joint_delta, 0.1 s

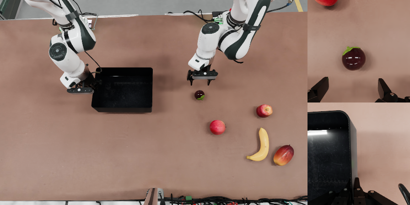R joints 15 4 9 -139 7 145 20, 449 -311 124, 0 7 -100, -2 -100 -7, 5. L joints -19 5 -14 -148 39 161 -65, 414 272 85, 27 6 -96, -3 -100 -7, 89. Camera 863 31 1046, -34 -2 -94, 0 100 -2

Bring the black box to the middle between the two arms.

R552606518637444469607495 L490508503519550472460501
